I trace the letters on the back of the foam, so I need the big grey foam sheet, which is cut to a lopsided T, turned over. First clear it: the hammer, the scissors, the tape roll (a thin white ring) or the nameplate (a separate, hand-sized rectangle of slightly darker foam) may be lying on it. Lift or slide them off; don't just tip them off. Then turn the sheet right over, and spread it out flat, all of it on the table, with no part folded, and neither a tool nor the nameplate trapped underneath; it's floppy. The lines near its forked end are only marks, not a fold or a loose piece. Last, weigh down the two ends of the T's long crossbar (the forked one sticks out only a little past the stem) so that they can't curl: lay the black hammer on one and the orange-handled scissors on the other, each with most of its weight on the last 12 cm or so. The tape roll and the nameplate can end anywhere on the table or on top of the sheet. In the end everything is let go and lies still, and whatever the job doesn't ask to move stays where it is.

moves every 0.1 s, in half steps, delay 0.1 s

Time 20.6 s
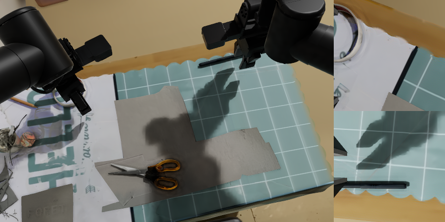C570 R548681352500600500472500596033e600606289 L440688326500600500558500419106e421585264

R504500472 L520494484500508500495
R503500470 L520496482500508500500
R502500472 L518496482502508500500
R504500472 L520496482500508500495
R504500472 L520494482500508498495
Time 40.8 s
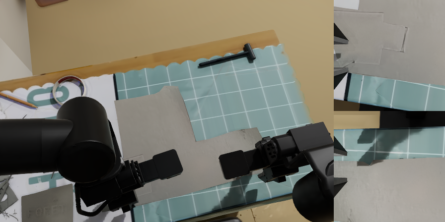C570 R555681281500600500475500597033e625615265 L476681266500600500535500406036e413585258

L508498492500506500500
L508498492500506500500
L508500492500506500500
L508500490
L508498492500506500500
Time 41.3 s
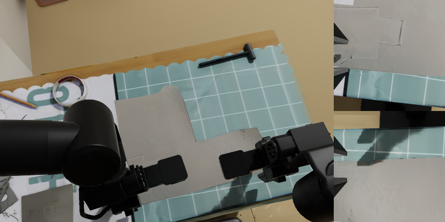C570 R555681281500600500475500597033e625615265 L478681264500600500531500405036e414585259

L508498492500506500500
L508498492500506500500
L510500492500506500500
L510500492500506500500
L508498492
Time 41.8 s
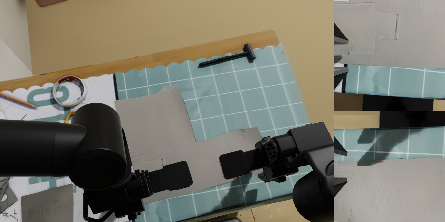C570 R555681281500600500475500597033e625615265 L480681262500600500528500404036e416586260

L506498491500506500500e508490508
L505500495e507490506
hold
hold
hold
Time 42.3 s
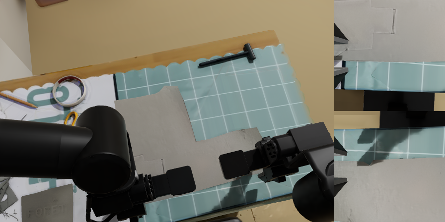C570 R555681281500600500475500597033e625615265 L481681261500600500525500403036e417585261

R500512500 L500508500
R500522498 L500520500
R501526494 L501526496498498500500
R499522494 L501524496
R499520496 L501520496
R500518498e498520481 L501516496
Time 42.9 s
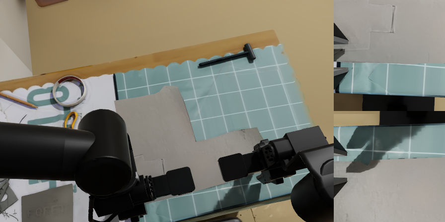C570 R555685281500600500475500597033e625617263 L481685261500600501525501403036e418588261

R500516498e498520481 L500514498
R499516494 L500514500
R498510498 L500512500
R498506502 L500508498
R498504500500500500467 L500504498500498500463
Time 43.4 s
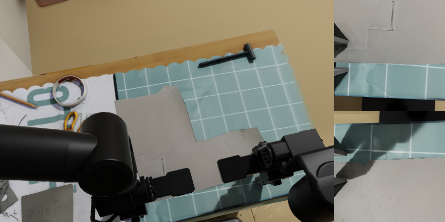C570 R555688281500600500475500597033e625619260 L481688261500600500525500403036e418590262

R498502500500500500467e497510493 L500502500500498500463
R500502500500500500479e498508491 L500502500500500500477
R501504496498502500492 L498502500500500500491
R501502496498500500492 L498502500500500502491
R500502498500500500492 L498500500500500502491
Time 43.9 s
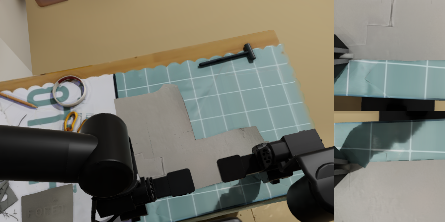C570 R555688281500600500475500597009e625620259 L481689261500600500526500403009e418590262

R500490500 L500488502
R500476500 L500476502
R500470500 L499468504
R500470500 L499468504
R500482500 L499480504e493494496
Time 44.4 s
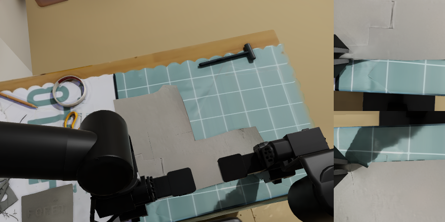C570 R555684280500600500475500597009e625619261 L481684260500600500526500403009e418588262

R502494500 L499492504e495502495
hold
hold
hold
hold
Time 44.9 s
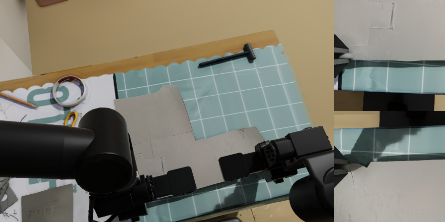C570 R555683281500600500475500597009e625618262 L481683261500600500526500403009e418587261

R500488498494500499492 L500488498494500499491
R501476496490500498492 L501476496490500498491
R500468502492500498492 L500470502492500498491
R502472500492500498492 L502472502492500498491
R502472500492500498492 L502472500493500496491
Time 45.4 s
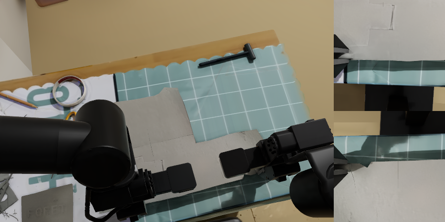C570 R555678279501600493475507597009e625616264 L482678260501600493525493403009e417584261

R502470500490500498492 L502470500491500496491
R500470500490500498492e496468530 L500470500490500498491e502468500
R502470502494500499492e496466530 L502472502492500498491e503464503
R501468504495500497492 L500472502492500498491
R502470498491502496492 L500472498490500498491
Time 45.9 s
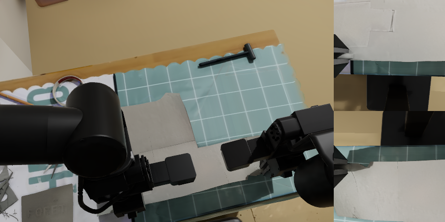C570 R556671278503599484476516596009e625610269 L482671259504599484525484405009e417578261

R500470500492500498492 L500472500492500498491
R500472500492500498492 L500472500492500498491
R500472500492502498492e498466520 L500472500490500498491e506466501
R502470500492502498492e498464520 L500470500490500498491e508460502
R501466504494500499492 L500470502492502500491
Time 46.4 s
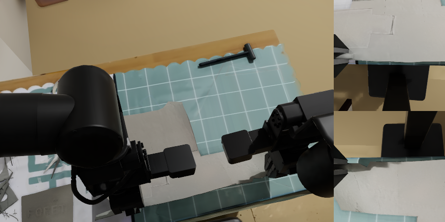C570 R556664276505596474477526594009e624604273 L483664257507597475525474407009e416573260

R502470502492500498492 L500474500492502500491
R502472500492500498492 L500474500492502498491
R502470500493500496492 L502472500492500498491
R500468502493500496492e494466517 L502472500490500498491e507464497
R500470502492500498492 L500474500490500498491e507460495
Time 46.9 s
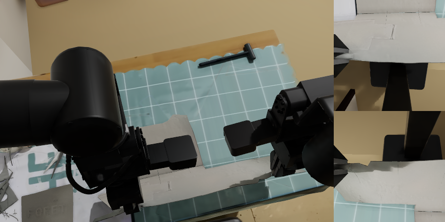C570 R557657275508593465478535591009e623598276 L483657257508594466523465409009e417569260

R499472504494502499492 L498474502494502499491
R500470502492502498492 L500472498492502498491
R500468502492500498492 L500470498490500498491
R500472502492500498492 L500474500490500498491e507470495
R500472500492500498492 L500474500492500498491e509466496
